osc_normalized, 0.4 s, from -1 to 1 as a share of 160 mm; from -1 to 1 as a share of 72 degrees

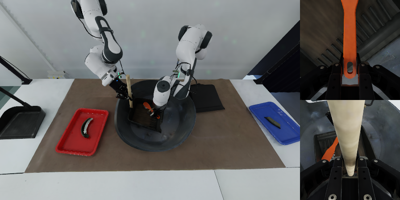R 533 -133 210, 35 68 -65, 89 -47 -1, 21. L 587 45 50, -2 -1 -100, -57 82 0, 24. Camera 977 -40 803, -58 4 -81, 3 100 3

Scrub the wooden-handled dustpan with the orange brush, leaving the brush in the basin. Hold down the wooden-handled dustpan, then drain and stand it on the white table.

[0.000, 0.000, 0.000, 0.000, 0.000, 0.000, 1.00, 0.002, -0.001, -0.008, 0.002, 0.005, 0.424, 1.00]
